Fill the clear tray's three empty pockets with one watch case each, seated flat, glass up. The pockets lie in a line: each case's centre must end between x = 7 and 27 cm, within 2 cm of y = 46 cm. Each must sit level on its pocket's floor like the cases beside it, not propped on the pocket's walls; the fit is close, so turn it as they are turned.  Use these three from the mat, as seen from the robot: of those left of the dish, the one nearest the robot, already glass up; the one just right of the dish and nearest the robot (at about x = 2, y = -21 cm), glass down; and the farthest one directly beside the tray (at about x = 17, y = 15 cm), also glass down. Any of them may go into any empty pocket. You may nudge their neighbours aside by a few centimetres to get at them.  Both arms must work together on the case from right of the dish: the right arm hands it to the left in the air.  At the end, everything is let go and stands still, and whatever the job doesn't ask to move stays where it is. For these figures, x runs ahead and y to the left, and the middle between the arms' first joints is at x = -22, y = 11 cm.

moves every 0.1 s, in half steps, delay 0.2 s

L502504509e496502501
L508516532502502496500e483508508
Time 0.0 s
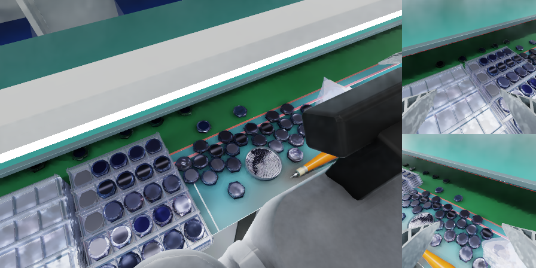C554 R619606380431558543554503584082e654558276 L400607265503559581600499497083e465548182

L520532566504506492500e466516515
L533546599504510489500e449524526
L551558625504512486500e437530537
L575566645505514483500e428534547
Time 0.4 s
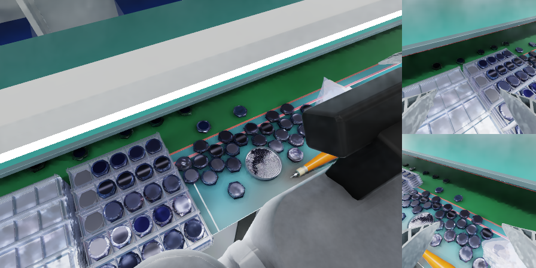C554 R619606380431558543554503584082e654558276 L401612274506558581600496496083e460550184

L604572655503516482500e423538561
L629576658501520482500e421540574
L657576651495524481500e420542589
L681574637490526485500e426540603
